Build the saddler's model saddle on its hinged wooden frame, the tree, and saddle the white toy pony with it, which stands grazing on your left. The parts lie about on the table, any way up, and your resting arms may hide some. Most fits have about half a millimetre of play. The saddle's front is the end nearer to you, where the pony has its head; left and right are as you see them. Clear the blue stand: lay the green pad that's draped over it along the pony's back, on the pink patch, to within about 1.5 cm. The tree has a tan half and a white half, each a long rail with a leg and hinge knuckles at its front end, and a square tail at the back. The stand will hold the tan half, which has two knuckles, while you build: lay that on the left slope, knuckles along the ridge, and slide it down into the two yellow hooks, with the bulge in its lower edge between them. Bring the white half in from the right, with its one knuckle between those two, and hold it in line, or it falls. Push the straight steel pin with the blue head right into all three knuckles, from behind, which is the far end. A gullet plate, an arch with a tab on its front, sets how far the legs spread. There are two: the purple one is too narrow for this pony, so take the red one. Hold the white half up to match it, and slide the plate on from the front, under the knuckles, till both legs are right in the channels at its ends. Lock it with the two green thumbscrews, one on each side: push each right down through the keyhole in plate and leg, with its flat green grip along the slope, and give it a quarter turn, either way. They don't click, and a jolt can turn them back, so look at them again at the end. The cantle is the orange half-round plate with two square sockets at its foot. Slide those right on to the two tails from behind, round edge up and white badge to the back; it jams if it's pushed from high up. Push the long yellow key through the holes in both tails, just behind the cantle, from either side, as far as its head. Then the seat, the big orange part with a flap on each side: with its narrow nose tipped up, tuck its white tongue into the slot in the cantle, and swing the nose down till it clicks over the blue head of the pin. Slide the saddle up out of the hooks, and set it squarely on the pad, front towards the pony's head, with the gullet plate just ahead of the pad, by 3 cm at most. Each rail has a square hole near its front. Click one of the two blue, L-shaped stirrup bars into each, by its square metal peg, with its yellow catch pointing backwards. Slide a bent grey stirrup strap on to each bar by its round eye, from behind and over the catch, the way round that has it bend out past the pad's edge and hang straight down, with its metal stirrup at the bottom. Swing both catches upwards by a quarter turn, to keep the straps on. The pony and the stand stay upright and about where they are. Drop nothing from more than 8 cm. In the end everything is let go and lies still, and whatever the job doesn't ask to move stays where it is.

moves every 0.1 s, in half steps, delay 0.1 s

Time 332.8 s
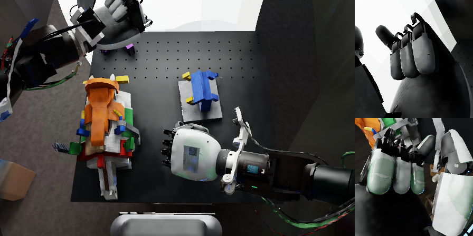C567 R502655296476597503594524477009 L472588361504444583577554533022

R537448489464536526496
R527452505464534529496
R520454515465534530496
R512452524468534533496
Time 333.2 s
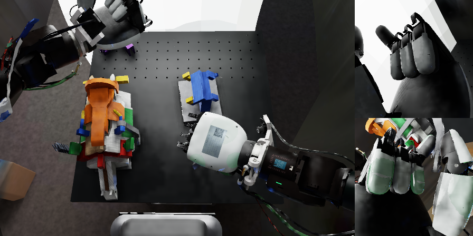C567 R506647293456588483580530448009 L472588361504444583577554533022

R507450524467532535496
R505446528468530536496
R506442533470530538496
R508440537469530540496
